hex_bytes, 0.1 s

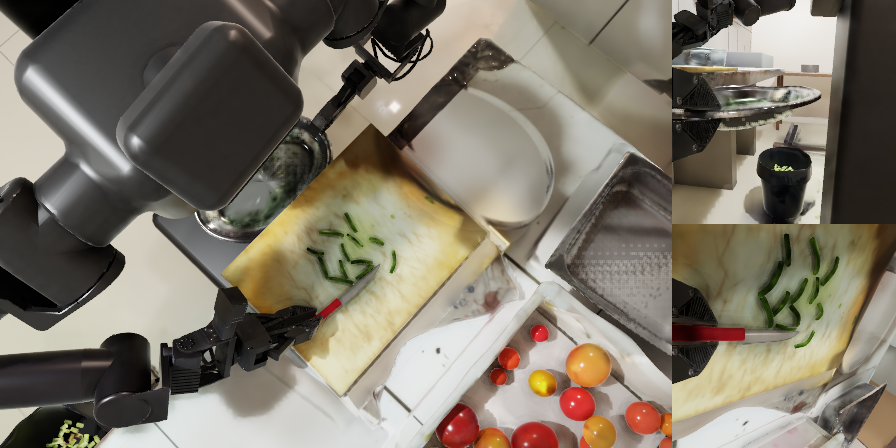R -43 981 -13, 78 56 27, 58 -48 -66, 15. L -43 1041 376, -67 22 -71, 12 97 19, 8. Camera 1014, 0 99 17, 100 0 0

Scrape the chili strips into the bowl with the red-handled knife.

84E73B7BB800800800FFF800800800800800800FFF
